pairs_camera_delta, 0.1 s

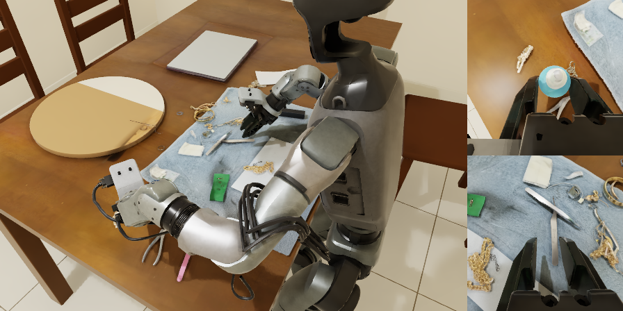R 29 -65 972, -65 60 47, -9 -67 74, 26. L -194 107 761, -22 12 97, 91 -34 25, 34. Camera 661, 0 -73 -68

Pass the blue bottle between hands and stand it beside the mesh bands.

R: position x=+3 y=-4 z=+7 rotation rx=+0.6 ry=+1.5 rz=-0.1 grip=-1 | L: position x=-26 y=+36 z=-5 rotation rx=-1.0 ry=-4.6 rz=+1.1 grip=-14
